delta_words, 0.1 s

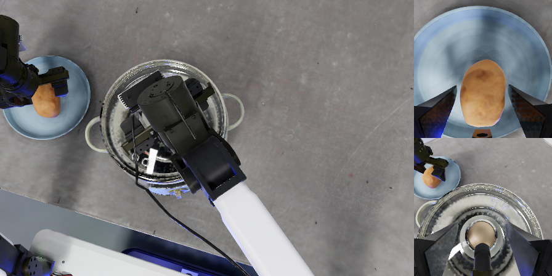R -86 601 187, -37 76 53, 82 0 57, 65. L -354 770 257, 7 100 2, 97 -7 22, 74. Camera 799, 0 98 21, 100 0 0

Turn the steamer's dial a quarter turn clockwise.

R right 5 down 18 near 7 tipnear 3 tipright 2 open 1 L right 0 tipaway 0 open 1
